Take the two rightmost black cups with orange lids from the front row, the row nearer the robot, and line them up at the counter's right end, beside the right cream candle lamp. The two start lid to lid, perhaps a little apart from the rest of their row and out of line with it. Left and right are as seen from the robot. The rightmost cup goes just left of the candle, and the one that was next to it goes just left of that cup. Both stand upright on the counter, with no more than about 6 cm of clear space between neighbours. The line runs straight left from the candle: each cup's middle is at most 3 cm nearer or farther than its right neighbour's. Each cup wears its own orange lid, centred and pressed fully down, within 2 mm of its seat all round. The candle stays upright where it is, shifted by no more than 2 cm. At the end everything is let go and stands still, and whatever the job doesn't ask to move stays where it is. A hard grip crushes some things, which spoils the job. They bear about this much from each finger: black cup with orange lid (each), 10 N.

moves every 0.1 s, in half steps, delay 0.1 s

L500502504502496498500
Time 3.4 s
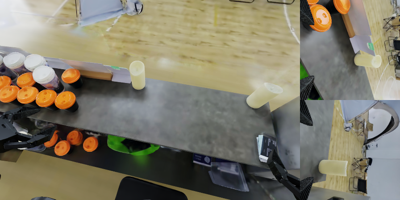C562 R612625280501525597600499499095e572646160 L417626300549558565579501439095e405639204

L501506508504492498500
L504512516507482495500
L507516523511474493500e551530486
L512522529515466490500e581544484
L510526531517458490500
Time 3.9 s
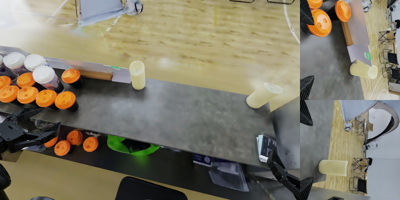C562 R612625280501525597600499499095e572646160 L416629305539552576588502453095e413643202

L514528533519456492500
L516528530519456492500
L517530526519456494500
L500536518518448498500e466384303
L489548511517432494500e461376317
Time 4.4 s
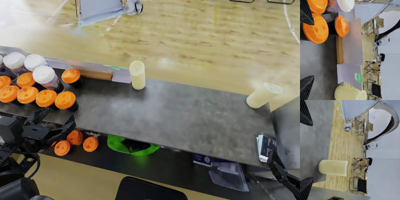C562 R612625280501525597600499499095e572646160 L419634314514538592599504483095e433648193

L491560505517420488500e479400362
L492570497514412484500e499436411
L495580489512412482500e517476462
L504582483508418485500e528508501
L516576484505430489500
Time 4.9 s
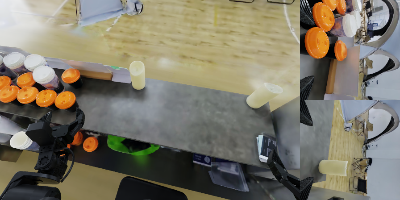C562 R612625280501525597600499499095e572646160 L413641318468525591595505532095e431639176

L527556493503454492500
L527532505503474492500e511530543
L507514505502484498500e486518534
L507508507500492500500
L504504503
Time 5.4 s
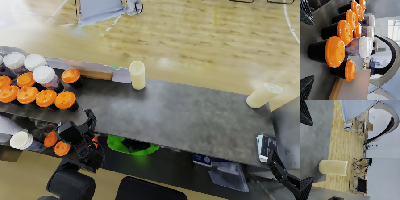C562 R612625280501525597600499499095e572646160 L414651316440526576578500562095e436644183

L504500501e489502507
Le489500505
hold
hold
hold
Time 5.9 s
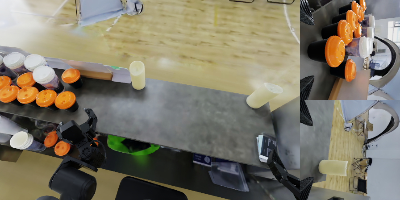C562 R612625280501525597600499499095e572646160 L415651316439526575578500563095e434645184

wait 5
L493504509
L486508518
L469512540e461510541
L457518556e449512559
L449514563
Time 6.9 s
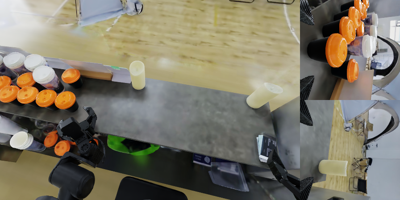C562 R612625280501525597600499499095e572646160 L412654321440527575578500562095e431646189

L451516560
L458512552502498500494e460504551
L465510543502498500494e453496544
L476504533502500502486
L483504522502500500488
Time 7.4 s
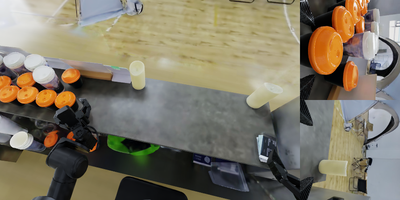C562 R612625280501525597600499499095e572646160 L402659333439526575578500563091e422647200

L490498513502498500483
L493496505500498502487e487496510
L498496502500500502492e487494506
hold
hold
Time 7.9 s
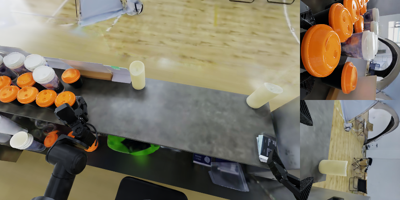C562 R612625280501525597600499499095e572646160 L400659335439526575577500563073e419647203

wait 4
L506490501
L510482501
L529464503
L543448505e491502527
L543452509e489502528
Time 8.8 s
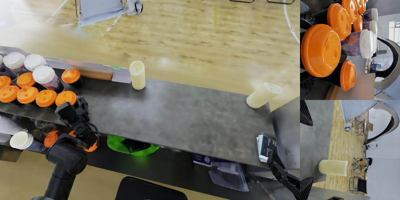C562 R612625280501525597600499499095e572646160 L404656335438527574577501564073e420648204

L535464508
L521484504
L508490503
L500494502
L500494502
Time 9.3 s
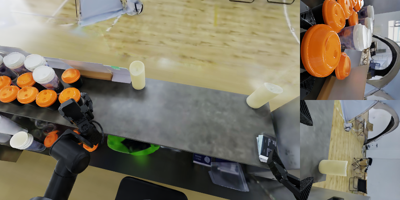C562 R612625280501525597600499499095e572646160 L409651335439526575578501563073e419648208

L500494502
L500494502
L500494502
L500496500
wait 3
L512500501500502500495
L526500501500506500495
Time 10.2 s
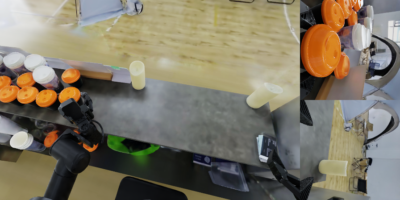C562 R612625280501525597600499499095e572646160 L410650336439526575578500563073e419648208

L563500502500516500495
L591500503500524500507
L625504503500536498500
L645504502498544500500
L655502499498550500500
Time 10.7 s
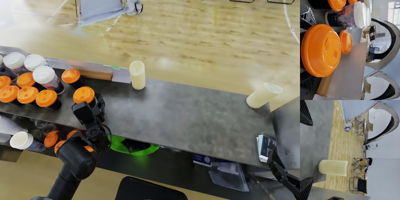C562 R612625280501525597600499499095e572646160 L430650337455525586589500546073e417647207

L655502501500554500500
L653504499500556500500e487494508
L651504499498556500500e492498517
L649500498498556500500
L647494502502556500500
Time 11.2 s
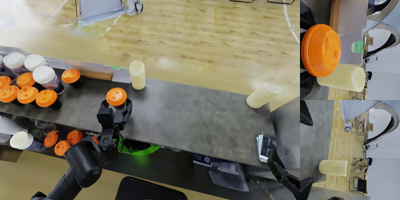C562 R612625280501525597600499499095e572646160 L469650337501526596600500499073e413646211

L647498502502556500500
L650502504500554500500e514510567
L650500504500550502500e533518572
L650496506500548500500
L642498505500542500500
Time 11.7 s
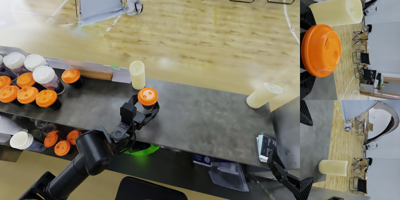C562 R612625280501525597600499499095e572646160 L507650336546526585588499452073e414647226

L630500506502534500500
L605512503502522500500e558516543
L581524504500512500500e557518521
L552532500
L532532498
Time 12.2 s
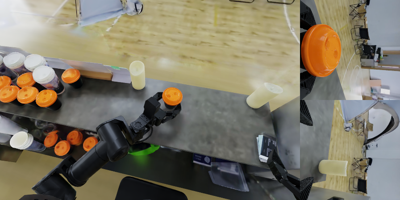C562 R612625280501525597600499499095e572646160 L533653337563526573576500435073e425650239

L518528498
L512526497
L506516499
L504510498
L504504498500500500522
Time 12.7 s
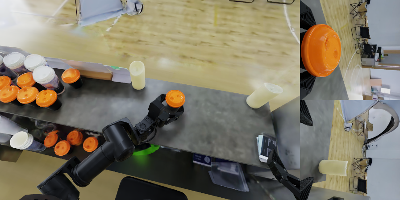C562 R612625280501525597600499499095e572646160 L536658337563526573576500434073e428650239

L502504498500500500522
L502506498500500500518
L502506498500500500509
hold
hold
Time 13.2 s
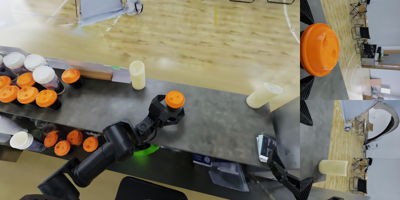C562 R612625280501525597600499499095e572646160 L536658337563525573576500435095e427650238

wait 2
L493496491
L484492482
L463482464
Re517482472 L449476450
Re522476465 L427470434500494500500
